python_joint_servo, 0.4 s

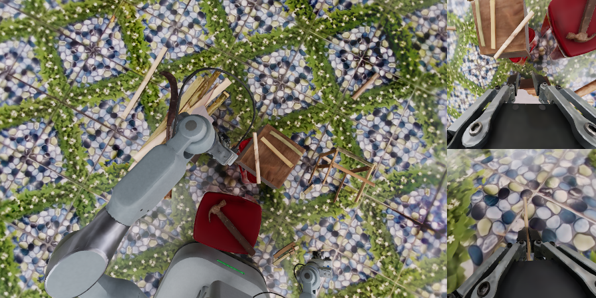R joints -86 58 21 87 75 -1 49, 280 -498 48, 32 -47 -82, -82 -57 0, 6. L joints -64 -44 107 -73 -43 -3 74, 557 287 540, 6 -28 -96, -96 23 -12, 28. Camera 509 282 1317, 6 2 -100, 44 -90 1
right.servo_j([-1.502, 1.019, 0.371, 1.527, 1.314, -0.024, 0.854])
right.gripper.move(0.006)
left.servo_j([-1.124, -0.771, 1.861, -1.282, -0.745, -0.045, 1.284])
left.gripper.move(0.028)

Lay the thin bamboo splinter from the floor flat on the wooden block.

right.servo_j([-1.447, 0.924, 0.323, 1.640, 1.330, -0.224, 0.874])
right.gripper.move(0.000)
